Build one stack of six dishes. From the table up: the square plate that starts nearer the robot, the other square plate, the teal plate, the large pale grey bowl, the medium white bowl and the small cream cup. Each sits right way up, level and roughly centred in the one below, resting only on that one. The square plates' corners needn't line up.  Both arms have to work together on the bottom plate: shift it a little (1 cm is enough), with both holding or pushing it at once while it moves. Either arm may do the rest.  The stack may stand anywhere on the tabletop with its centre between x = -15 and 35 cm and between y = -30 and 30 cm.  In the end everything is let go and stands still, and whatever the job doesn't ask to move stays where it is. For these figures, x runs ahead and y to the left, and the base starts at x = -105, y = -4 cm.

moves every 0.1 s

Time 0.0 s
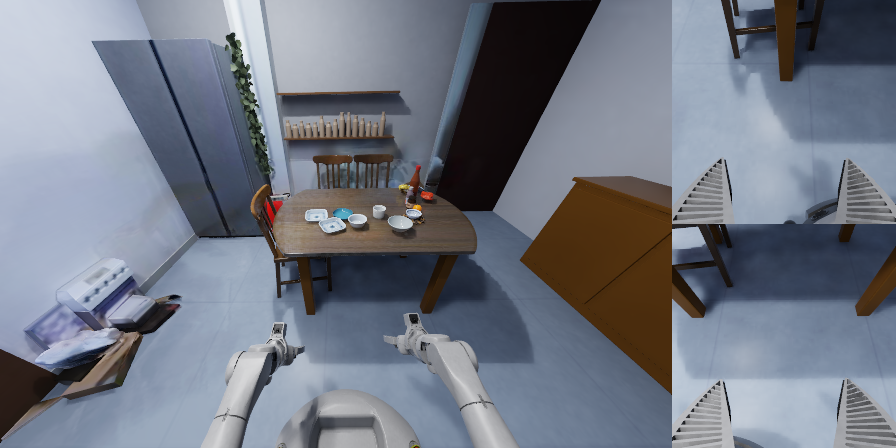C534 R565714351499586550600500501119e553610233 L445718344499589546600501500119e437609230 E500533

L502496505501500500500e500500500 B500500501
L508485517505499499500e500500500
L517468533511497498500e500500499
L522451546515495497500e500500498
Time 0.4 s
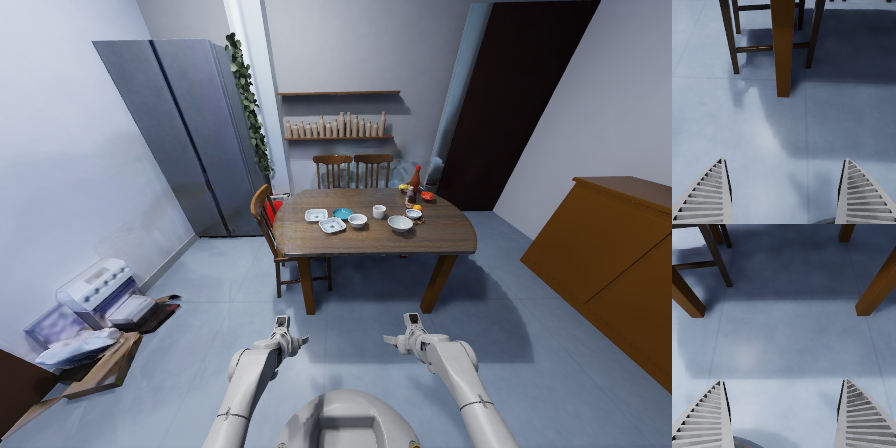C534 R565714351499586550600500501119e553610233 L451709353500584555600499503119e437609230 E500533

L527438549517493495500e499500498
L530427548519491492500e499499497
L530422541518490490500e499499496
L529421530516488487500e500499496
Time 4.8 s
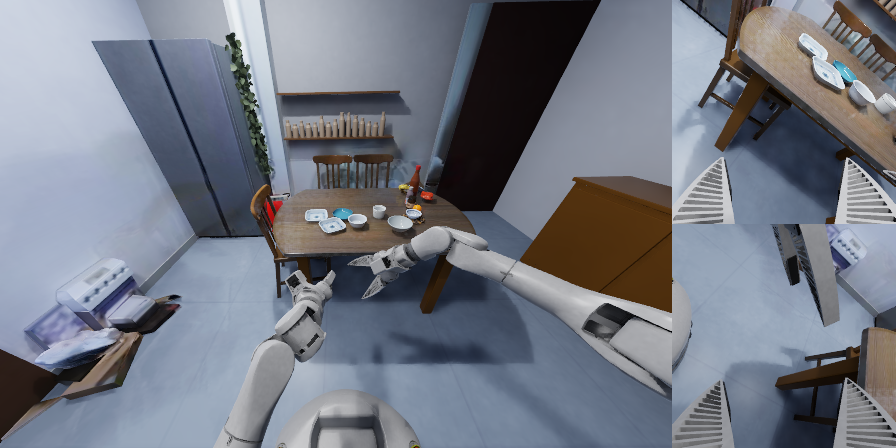C534 R516646372438576522464448578119e608584277 L481646369503559580578448535119e438609228 E500533

B515500500
B519501500
B521501500
B521501500
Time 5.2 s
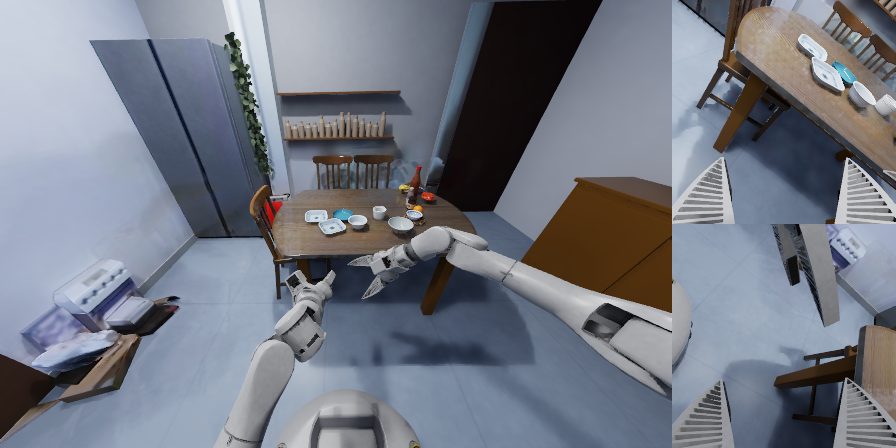C534 R517646371438575521464448577119e609585277 L482646368503559580578449535119e440609226 E500533

B521501500
B521501500
B521501500
B521502500
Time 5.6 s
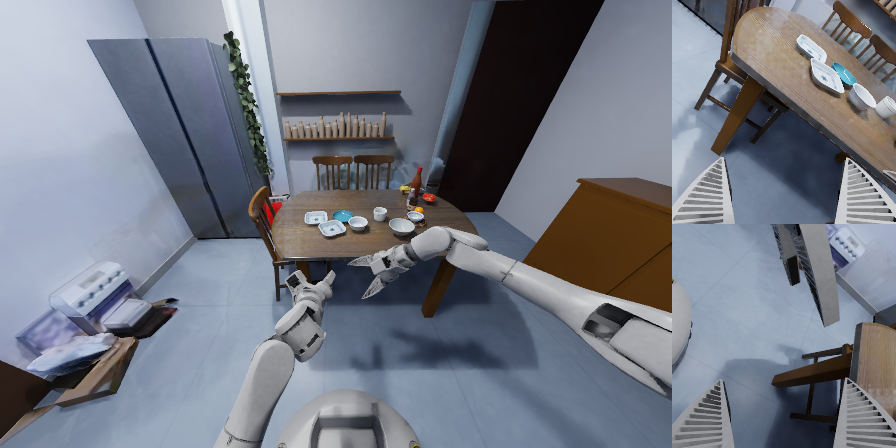C533 R515644370438575522464448578119e607583275 L480644367503559580578449535119e437607225 E500533

B521502500
B521502500
B521502500
B521502500
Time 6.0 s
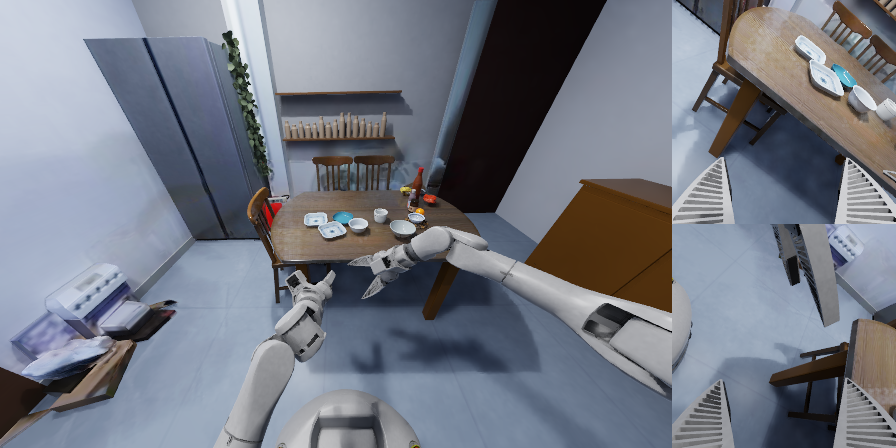C534 R516649369438575521463448577119e609587275 L481649366503559580578449535119e439612223 E500533

B521503500
B522503500
B522503500
B522503500
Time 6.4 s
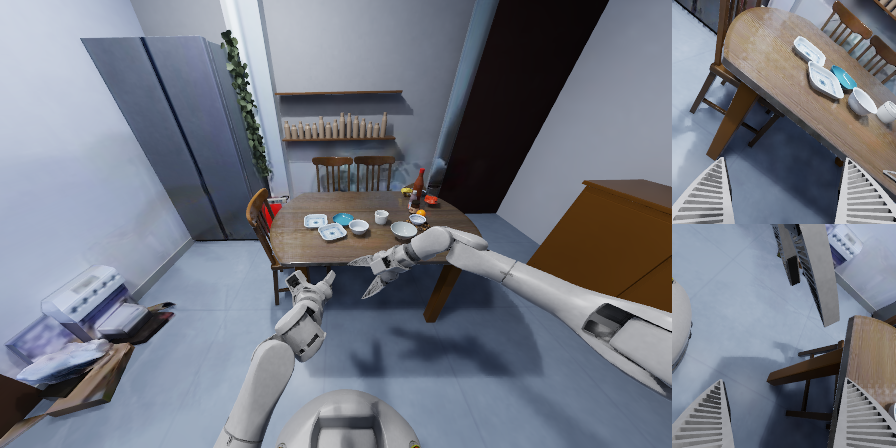C533 R516643371438575521463448577119e608582276 L481643367503559580578449535119e439606225 E500533

B521503500
B521503500
B521503500
B521503500
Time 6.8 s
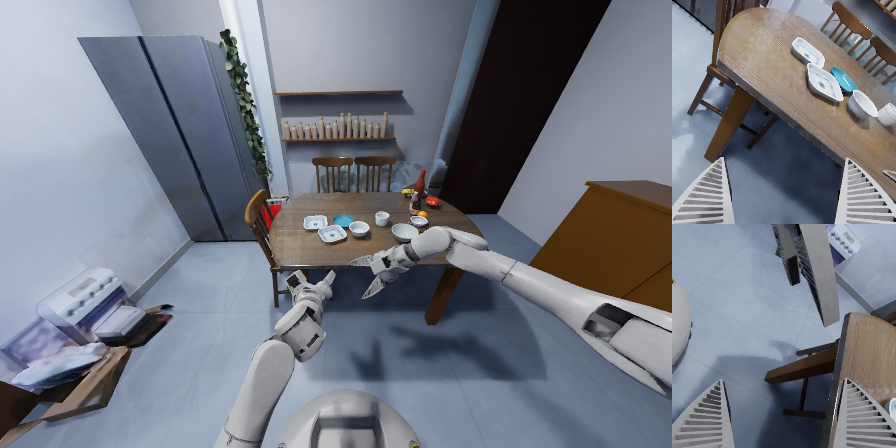C534 R518653370438575520462448577119e612591277 L483653366501559580577449537119e444616223 E500533

B521503500
B521503500
B521503500
B521503500
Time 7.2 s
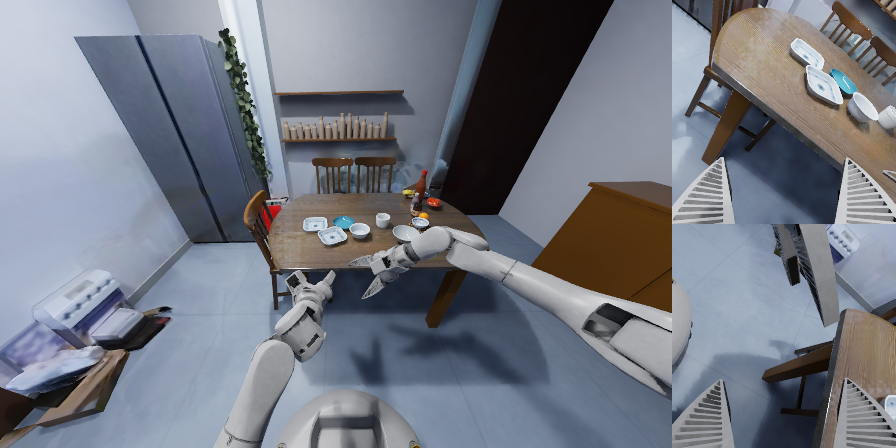C534 R517645369438575521463448577119e610584275 L482645366503559580578449536119e440608223 E500533

B521503500
B521503500
B521503500
B521503500
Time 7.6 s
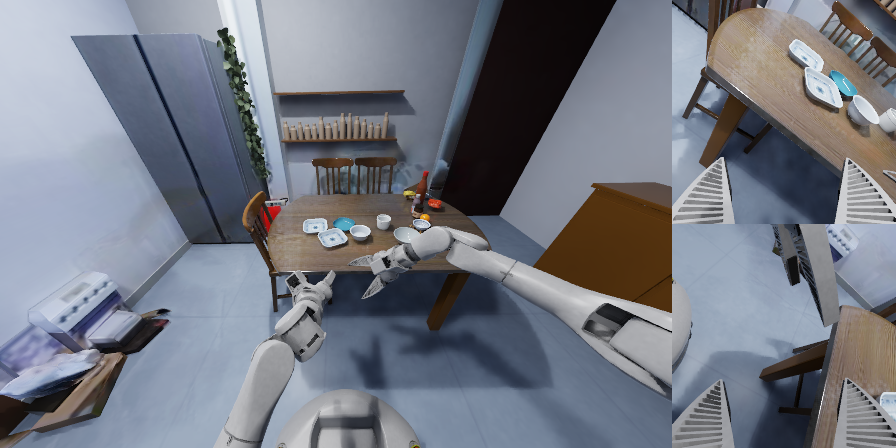C533 R517644372438575520462448577119e610583279 L482644368502559580578449536119e442607225 E500533

B521503500
B521503500
B521503500
B521503500
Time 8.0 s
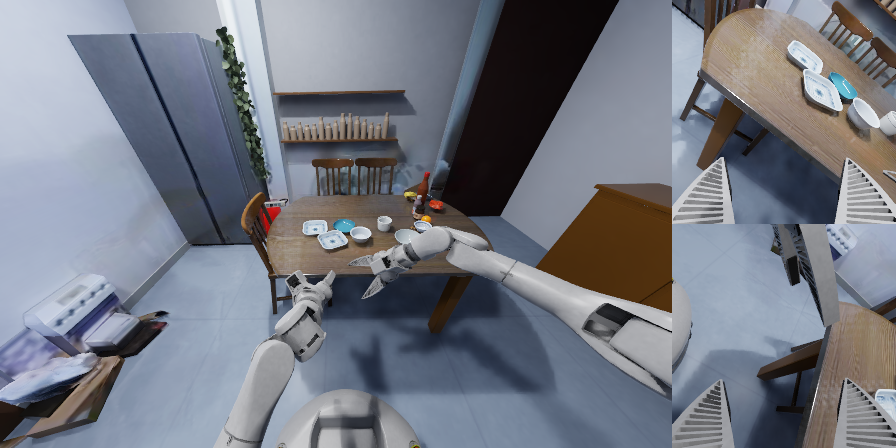C534 R516643375438575521464448577119e608582281 L481643372503559580578449535119e439606230 E500533

B522503500
B522503500
B522503500
B521503500
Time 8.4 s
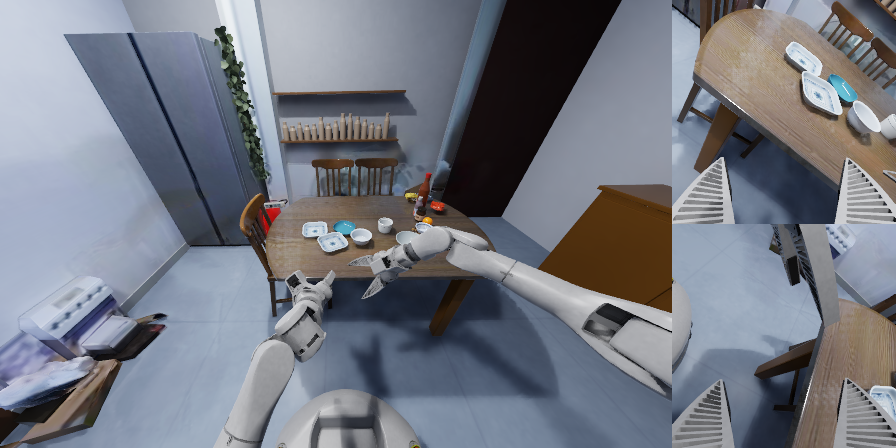C536 R514652370438575522464448578119e606590275 L480652367503559580578449535119e437615225 E500533

B521503500
B521503500
B521503500
B521503500
